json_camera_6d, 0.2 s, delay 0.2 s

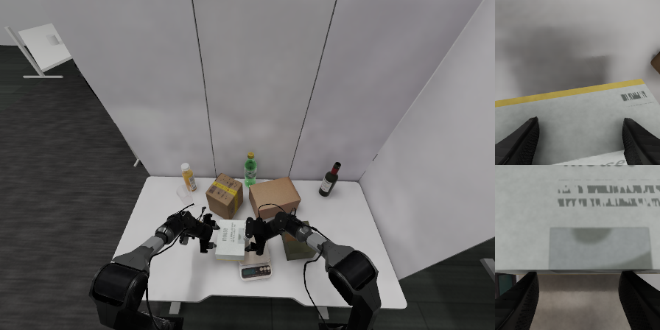R 2 308 861, -59 54 60, 3 -73 69, 60. L -127 293 862, 45 48 75, 5 -85 52, 61. Camera 956, 1 -66 -75
{"right": {"position": [0.002, 0.308, 0.861], "rotation": [-0.804, -0.427, -0.415, 0.032, -0.727, 0.686], "gripper": 0.060}, "left": {"position": [-0.127, 0.293, 0.862], "rotation": [-0.892, 0.198, 0.406, 0.046, -0.854, 0.518], "gripper": 0.061}}

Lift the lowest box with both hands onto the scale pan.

{"right": {"position": [0.057, 0.313, 0.847], "rotation": [-0.782, -0.473, -0.406, 0.104, -0.741, 0.663], "gripper": 0.060}, "left": {"position": [-0.050, 0.299, 0.855], "rotation": [-0.871, 0.151, 0.467, 0.122, -0.855, 0.504], "gripper": 0.060}}
